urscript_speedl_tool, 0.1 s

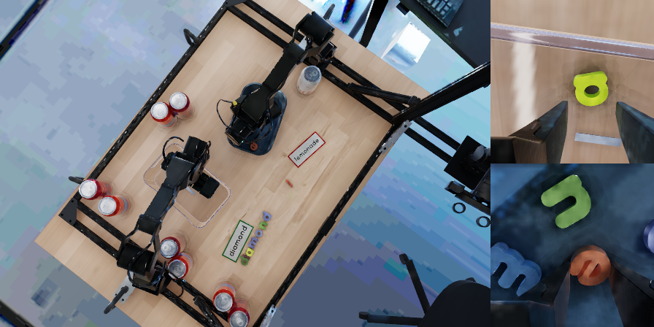R 34 1201 255, 0 100 0, 83 0 56, 24. L -167 1184 81, -1 100 0, 84 0 -54, 31. Camera 1218, 1 99 11, 100 -1 0

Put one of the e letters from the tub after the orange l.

speedl(in_tool([-0.106, 0.004, -0.190, 0.02, 0.05, -1.09]), a=5) # right
rq_move(211) # right
speedl(in_tool([0.000, 0.000, 0.000, 0.00, 0.00, 0.00]), a=5) # left
rq_move(157) # left
